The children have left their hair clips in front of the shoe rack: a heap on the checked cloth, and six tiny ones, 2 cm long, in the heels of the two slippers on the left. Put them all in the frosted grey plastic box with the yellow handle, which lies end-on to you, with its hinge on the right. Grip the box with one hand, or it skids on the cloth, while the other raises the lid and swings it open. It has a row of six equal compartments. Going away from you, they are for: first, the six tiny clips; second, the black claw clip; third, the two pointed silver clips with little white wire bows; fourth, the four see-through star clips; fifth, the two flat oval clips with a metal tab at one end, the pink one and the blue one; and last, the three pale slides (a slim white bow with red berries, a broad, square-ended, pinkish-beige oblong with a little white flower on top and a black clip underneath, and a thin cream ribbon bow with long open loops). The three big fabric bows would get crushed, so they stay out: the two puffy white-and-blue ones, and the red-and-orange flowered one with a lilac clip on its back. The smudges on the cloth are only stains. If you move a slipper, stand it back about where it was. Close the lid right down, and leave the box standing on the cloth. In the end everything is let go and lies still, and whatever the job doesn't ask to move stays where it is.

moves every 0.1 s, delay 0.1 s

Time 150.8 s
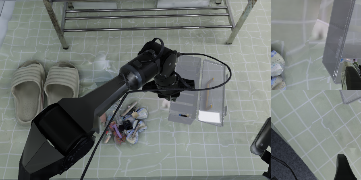C563 R579651289488591539556474579030 L529666328527596502596473492011

L529513478500512499500
L519512485500508500500
L513515494500504499500
L510516500
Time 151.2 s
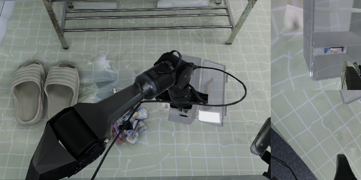C563 R579651289488591539556474579030 L537670321527596498594473482011

L508517502
L505514500
L504513498
L504512498
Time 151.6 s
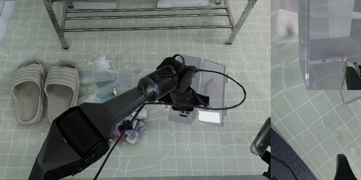C563 R579651289488591539556474579030 L540675322529596499594471482011

L504511498
L503511498
L503511498
L503510499
